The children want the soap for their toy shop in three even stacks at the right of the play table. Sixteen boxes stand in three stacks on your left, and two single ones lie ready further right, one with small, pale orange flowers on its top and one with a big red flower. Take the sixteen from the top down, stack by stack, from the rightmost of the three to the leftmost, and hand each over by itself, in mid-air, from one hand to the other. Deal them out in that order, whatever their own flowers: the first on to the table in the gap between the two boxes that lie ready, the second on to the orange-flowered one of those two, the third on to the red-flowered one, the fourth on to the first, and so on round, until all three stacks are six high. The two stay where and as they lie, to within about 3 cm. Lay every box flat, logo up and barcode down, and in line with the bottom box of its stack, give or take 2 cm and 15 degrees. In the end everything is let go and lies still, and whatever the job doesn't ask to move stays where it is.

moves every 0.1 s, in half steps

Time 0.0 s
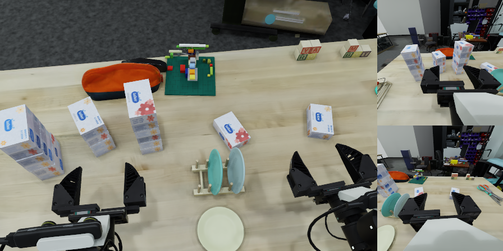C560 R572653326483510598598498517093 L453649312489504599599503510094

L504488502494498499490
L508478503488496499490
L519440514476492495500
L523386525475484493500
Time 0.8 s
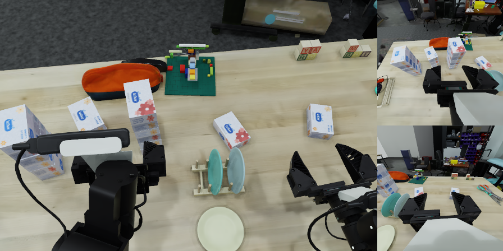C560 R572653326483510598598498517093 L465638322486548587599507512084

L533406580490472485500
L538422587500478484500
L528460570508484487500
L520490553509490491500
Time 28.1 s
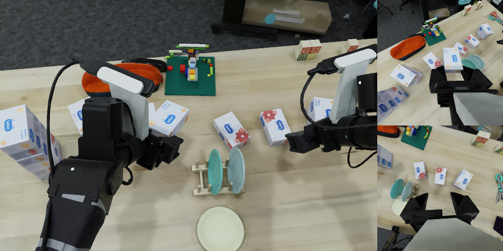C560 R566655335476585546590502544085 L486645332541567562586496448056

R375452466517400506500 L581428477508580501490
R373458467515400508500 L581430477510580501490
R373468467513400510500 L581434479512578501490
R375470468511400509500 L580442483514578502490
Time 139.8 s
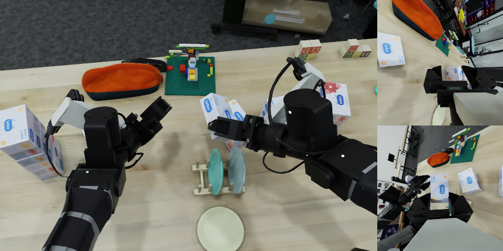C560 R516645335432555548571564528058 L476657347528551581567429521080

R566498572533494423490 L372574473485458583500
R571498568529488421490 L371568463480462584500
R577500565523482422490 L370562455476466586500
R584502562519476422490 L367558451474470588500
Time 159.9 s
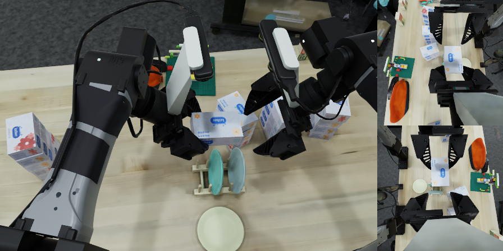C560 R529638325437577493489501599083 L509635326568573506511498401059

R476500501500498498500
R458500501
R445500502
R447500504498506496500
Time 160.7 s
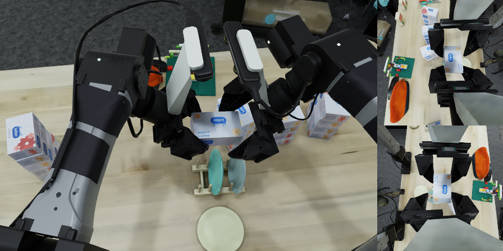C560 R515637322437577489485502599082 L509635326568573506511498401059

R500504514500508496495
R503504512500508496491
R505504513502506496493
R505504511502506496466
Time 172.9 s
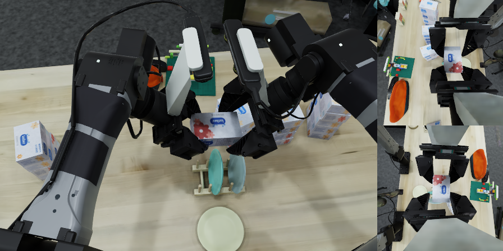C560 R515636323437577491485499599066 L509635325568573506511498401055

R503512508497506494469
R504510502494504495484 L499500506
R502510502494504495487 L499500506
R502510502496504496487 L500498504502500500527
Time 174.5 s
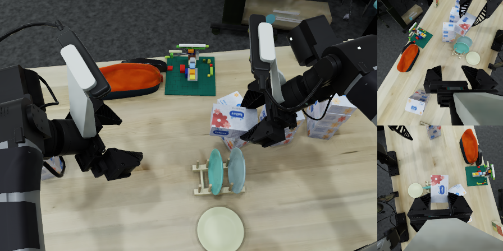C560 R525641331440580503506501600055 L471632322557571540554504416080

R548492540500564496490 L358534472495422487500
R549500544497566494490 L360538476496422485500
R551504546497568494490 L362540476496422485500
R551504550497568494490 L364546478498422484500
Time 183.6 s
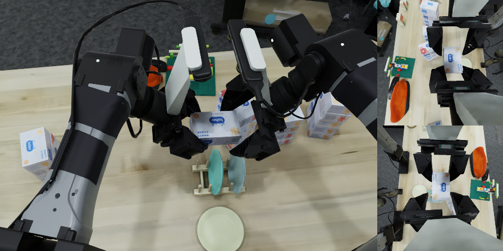C560 R516637324436577491486500599083 L509635326568573507511499401056

R493510505499506494493
R495508506499504494491
R495508506499504494494
R496508504499502494467
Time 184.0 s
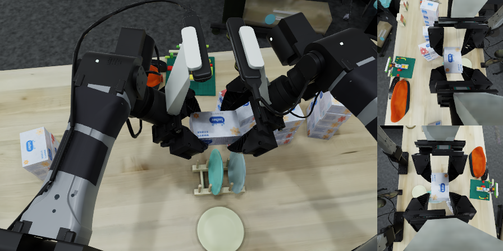C560 R516637325436577492487500599066 L509634326568573507511499401056

R498510502499502494469
R498512500499502494484
R498512498497502494487
R498512498497502494488 L498502500498500502525
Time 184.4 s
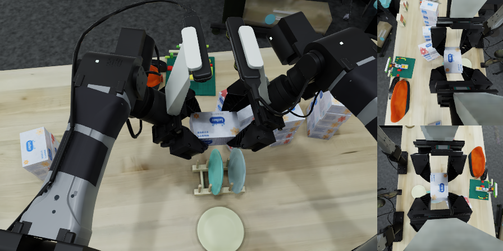C560 R516637325437577492487499599055 L509634326568573507511499401060

R498512500496502496488 L498502500498500502525
R498508500 L500502500500500500516
hold
R508494499 L482498496
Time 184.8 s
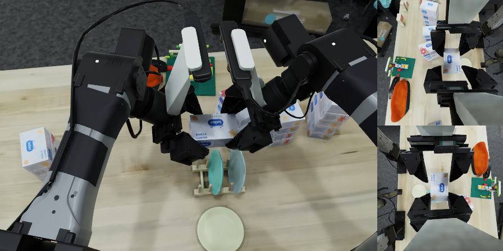C560 R516639325440579492488502599055 L509634326568573507511499401080

R514494500 L465494492
R530494503502502502490 L421494485500488500500
R543494507502504502490 L385492487504474498500
R555492516504522502490 L357500480504454496500
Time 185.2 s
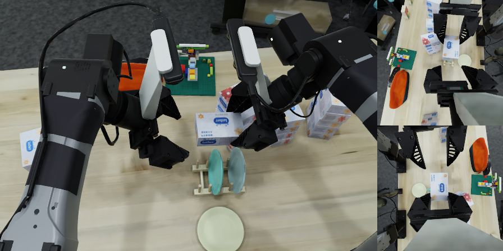C560 R520640326440580493492503600055 L495634324566573515522499403080

R558492517506536501490 L354510475505440494500
R558488519506554499490 L352524477503432494500
R560484521502566498490 L353530481499426492500
R562488525498574498490 L353538483497424490500
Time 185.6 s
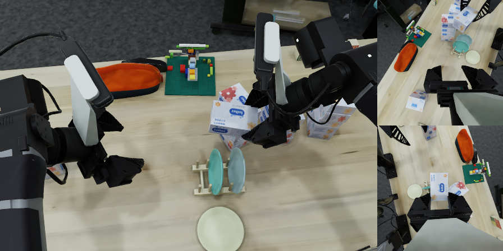C560 R527639331441580512517499598055 L468636320555571543558504419080

R565498530494580495490 L353542485495422487500
R565504534491582495490 L355546485497422488500
R566506536491584495490 L354548487497422488500
R568508540493586495490 L356554490498420486500
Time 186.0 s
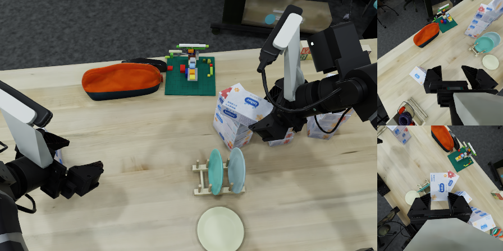C560 R535639337451582530553501585055 L441642318532568566587506451080

R570510542494586495490 L356558490498420486500
R570510540496586496490 L362568492496416483500
R568512538496586496490 L364574495496414483500
R563512529499586494490 L387576501494412481500
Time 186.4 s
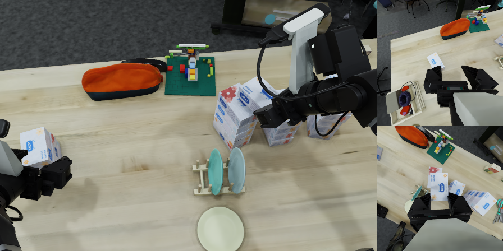C560 R544642344469585543583502556055 L418650320503563578599508490080

R556508524501586494490 L405578503494408479500
R546506519500572496490 L437568501492420479500
R544504517502560496490 L460558497492434481500
R535502514502540496490 L471538493493454487500
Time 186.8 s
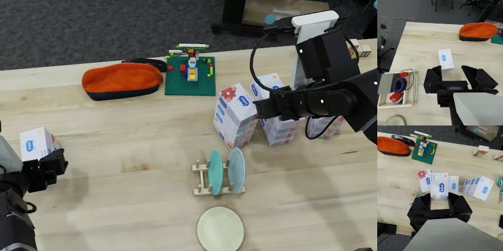C560 R548643346484586549596502529055 L410657322482563576598503520080

R525502511503524494490 L475526489493468491500
R519502508503514494490 L481518488494480495500
R515500506505508494490 L487516490494488497500
R513498506505504494490 L491514493496492500500
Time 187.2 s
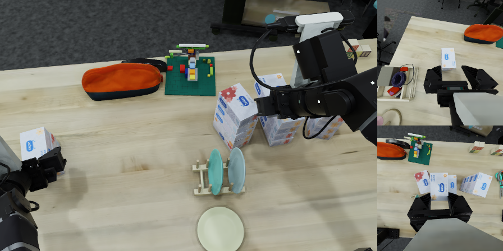C560 R549643347488586549598502520055 L407659321476564573595500531080

R514498504505504494490 L493514493496492500500
R510498503505502494490 L494512495496494500500
R508498501 L496508496
R504500500 L498506498
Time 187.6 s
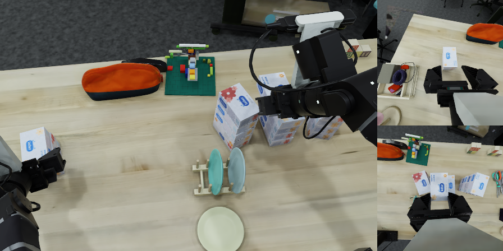C560 R551643347491586551598499519055 L407660320474565571594500534080

L500504500
L500504500
R500496498
R500494498
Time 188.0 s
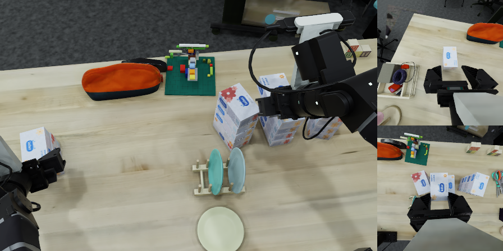C560 R551644347491586551598499518055 L407660320474565571594500534080

R500494498
R500494500
R498498500
hold
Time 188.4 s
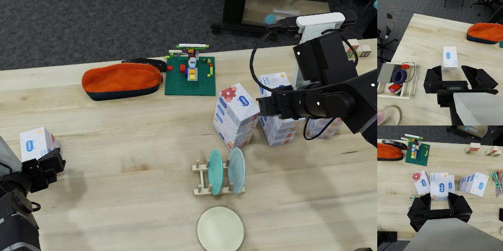C560 R551643347491585551598499518055 L407660320474565571594500534080

hold
R517504508 L499514508
R536510516 L496526516
R556530522 L495548524
R569550526 L495562526496500496500
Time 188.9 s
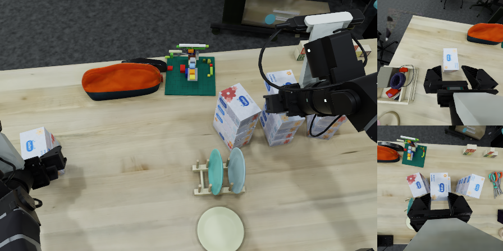C560 R557646351492584553599498517055 L405664324474564573595501533080

R549562516496496502490 L494560521497498494500
R526566505494492503490 L496552516497496494500
R504550496496492504490 L497534512
R498536496496494504490 L497522508
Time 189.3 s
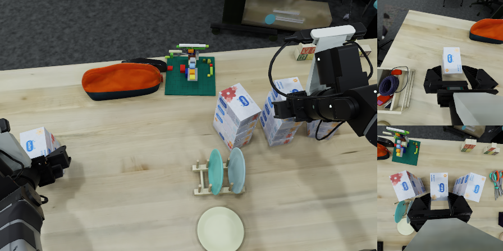C560 R563655352493585552598497518055 L405671327475565572595499533080

R496518498498496504490 L498514502
R496506500 L498508500
L500506498
L500504498
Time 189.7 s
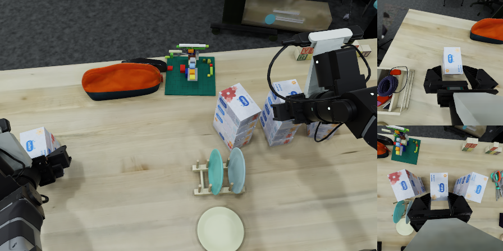C560 R563656352493585552598497519055 L405672328475565572594499533080

L500504498
L500504498
L500504498
L500504498
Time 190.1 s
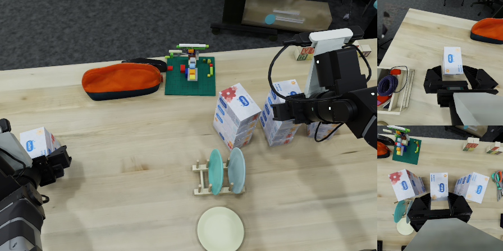C560 R563656352491585551598499519055 L405672328475565572594499534080

hold
hold
R500502500498500502536 L500500500500500500462
R500500500498500500536 L500500500500500500462
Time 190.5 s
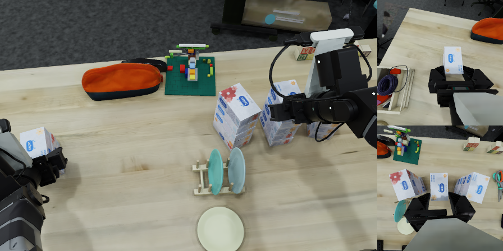C560 R562656352490585551598500519079 L404672327475565571594499534060

R502500500500500500521 L500500500500502500482
L500500500500502500484
L500500500500502500484
L500500500500500500484
R502496496 L504486498
R503492492498502502500 L506470497
R506474485 L533438496500512502490
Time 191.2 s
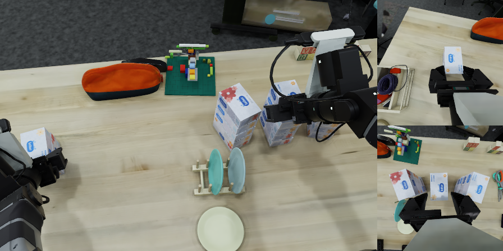C560 R563657351490586550598500519090 L406672326476567570594498534058

R506456479 L555406498500522504490
R504432480 L582390505503540506490
R502412486510500503500 L594372519513556510490
R502410484510500503494 L604362528521568512490
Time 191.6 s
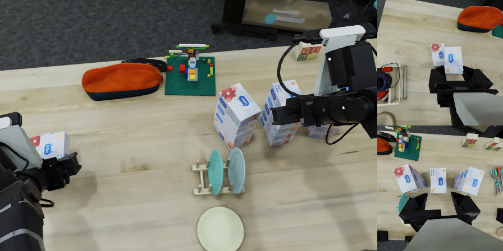C560 R564649346490587548598500519088 L420666322492575566598494518058

R502414480508500503494 L613362531522574515490
R487426476506496501500 L626374528523576513490
R471434473506492501500 L630384525523576513490
R453450469508472503500 L632390521523576511490
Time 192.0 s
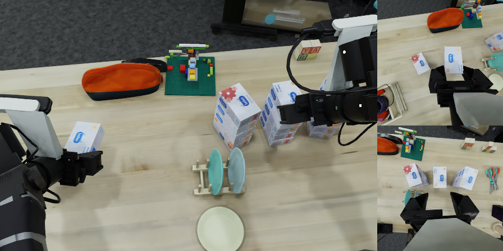C560 R563640341489587549598500522084 L440655324517575564598493482058

R442462465510452503500 L633394517523576509490
R434476462509432505500 L635398517523574507490
R424488459508418503500 L635408515521574506490
R418504456504410502500 L637420514518572504490
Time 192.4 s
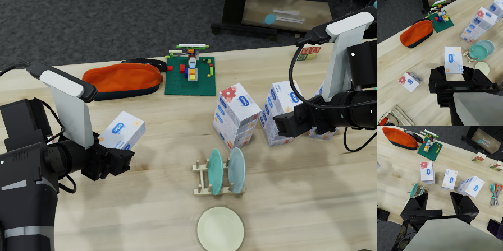C560 R554635336472583548587500550084 L463646325540574554584494446058

R417516454502406504500 L636428509516572502490
R414522456502404504500 L636432509516570500490
R412528458499402506500 L638434508516570500490
R414526464499402506500 L636438505516570498490
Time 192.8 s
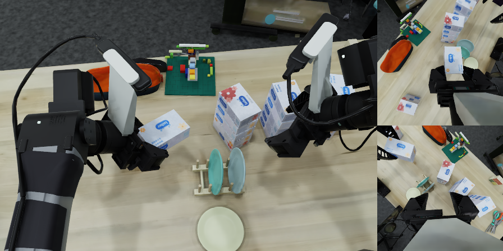C560 R543639329453583530556502583084 L486642325555576535558494419058

R415514470503402510500 L634442505514568498490
R419494483508404515500 L616448505515568496490
R425486485508402517500 L600454505515568494490
R441486491510418515500 L572458506517556492490
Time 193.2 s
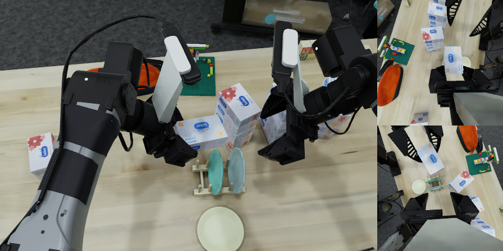C560 R534641325443582503514506599084 L503640325562577512528492404058

R450488496512434515500 L556460506519546490490
R464488496511458513500 L536458504519530490490
R472488499507474511500 L524458505517520488490
R480492498501486508500 L518460504513512489490
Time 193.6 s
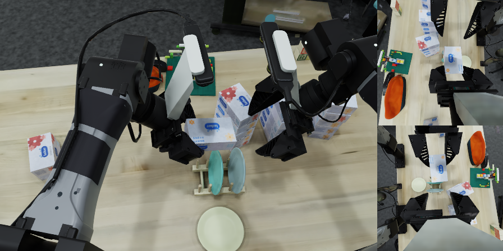C560 R531640325439579496494500600084 L507640325563577506515495401058

R482494498497492506500 L516462504511508489490
R484498498495494506500 L516462504509506489490
R484498498496496504500 L516464504509506489490
R486500498496496504500 L514470502507504491490
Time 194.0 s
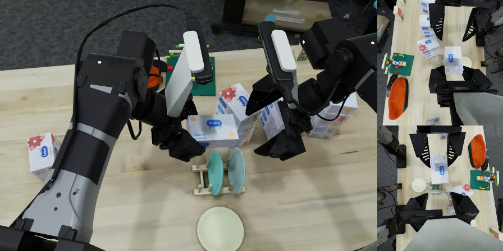C560 R530639325438578494491501600084 L508637326565575507513498401058

R492498499 L508482499505504494490
R496498500 L504488498
L502492498
hold
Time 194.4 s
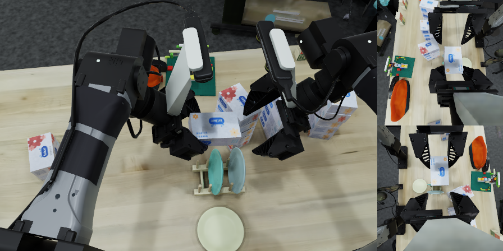C560 R529639325438578493490502600084 L509635326567574507511499401058

hold
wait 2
R488500501
R476498499502498500500
R456498497
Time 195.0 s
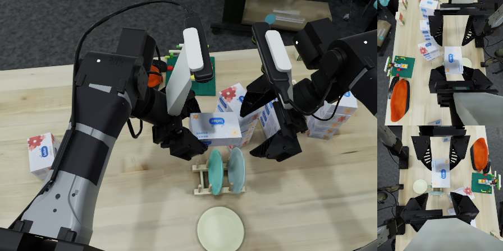C560 R526639324437578491487501599084 L509635326567574507511499401058

R441496501502500500500
R443498502
R454500501498508498500
R471502505496510496500
